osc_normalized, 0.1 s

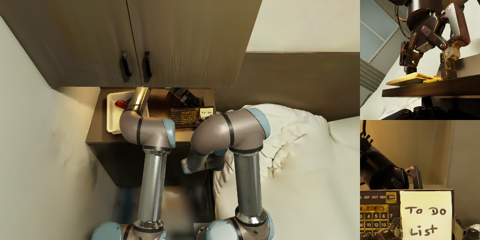R 640 -226 83, 90 7 -42, 8 -100 -1, 79. L 672 -221 69, -52 -76 -39, -38 62 -69, 0. Camera -87 -41 1088, 57 -2 -82, -2 -100 2

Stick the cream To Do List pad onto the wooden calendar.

[0.004, 0.000, -0.001, 0.000, 0.000, 0.000, 0.12, 0.003, 0.000, -0.003, 0.000, 0.000, 0.000, 1.00]
